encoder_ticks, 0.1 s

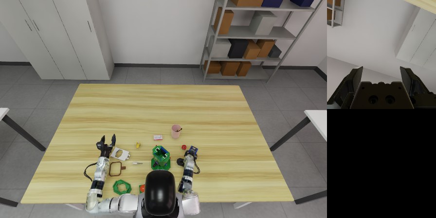R joints -34 -1 -25 23 6 47 -19, 383 -236 11, 64 -32 -70, 46 89 1, 55. L joints -2 67 2 -2 -85 -5 -1, 368 317 265, 99 0 11, 4 94 -33, 67. Camera -130 5 1116, 65 -2 -76, 0 -100 3
1665,2042,1767,2305,2113,2579,1836,55,2025,2810,2076,2025,1078,1988,2037,67

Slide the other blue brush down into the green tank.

1657,2047,1763,2232,2118,2661,1820,15,2013,2765,2063,2024,1072,1972,1957,68
